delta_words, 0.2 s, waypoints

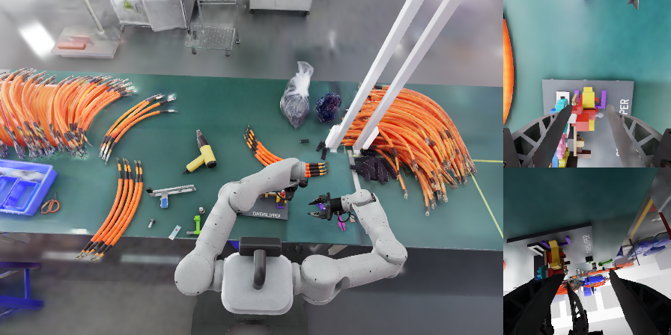R 312 1259 461, -85 53 5, -18 -19 -97, 58. L 207 1258 544, 4 100 1, -7 1 -100, 46. Camera 1395, 1 88 48, 100 -1 0

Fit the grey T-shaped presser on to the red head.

R right 0 tipaway 0 open 1 L right 1 up 19 near 1 tipnear 1 open 8
